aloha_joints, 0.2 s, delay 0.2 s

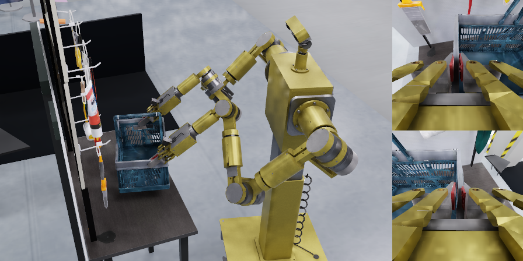R joints -42 105 -154 94 -8 -106 -117, 625 -100 202, 76 2 -64, 2 -100 -1, 9. L joints -132 -98 152 -113 12 116 -57, 590 186 204, 76 1 -64, 1 -100 0, 8. Torso joints 188. Base. Camera 561 1557 1283, -8 -82 -56, -99 10 0
[-2.309, -1.703, 2.650, -1.968, 0.202, 2.019, -0.993, 0.10, -0.731, 1.834, -2.695, 1.644, -0.137, -1.847, -2.050, 0.10, 0.188, 0.000, 0.000, 0.000]

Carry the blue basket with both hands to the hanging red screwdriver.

[-2.288, -1.734, 2.658, -1.974, 0.277, 2.090, -1.010, 0.00, -0.716, 1.834, -2.674, 1.602, -0.098, -1.760, -2.105, 0.00, 0.188, 0.000, 0.000, 0.000]
